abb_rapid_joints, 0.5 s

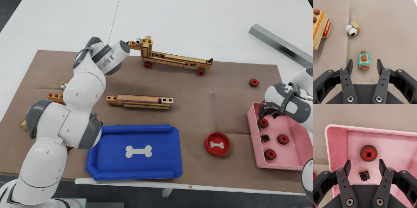R joints 12 0 -30 -131 0 130 -22, 492 -553 90, 1 1 -100, 9 -100 -1, 65. L joints -41 42 32 -83 25 111 -112, 697 416 73, 2 71 -71, 100 -2 0, 55. Camera 0 -1 975, 51 1 -86, 6 -100 2
T_ROB_R: MoveAbsJ [11.6,-0.4,-30.0,-131.0,0.3,130.3,-21.8], vmax, fine, tool0;
T_ROB_R: g_MoveTo 64.6;
T_ROB_L: MoveAbsJ [-40.6,42.4,31.9,-83.2,25.3,110.8,-111.9], vmax, fine, tool0;
T_ROB_L: g_MoveTo 55.5;

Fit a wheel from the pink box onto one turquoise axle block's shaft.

T_ROB_R: MoveAbsJ [11.2,2.0,-30.4,-131.4,0.5,132.6,-22.3], vmax, fine, tool0;
T_ROB_R: g_MoveTo 65.5;
T_ROB_L: g_MoveTo 55.8;
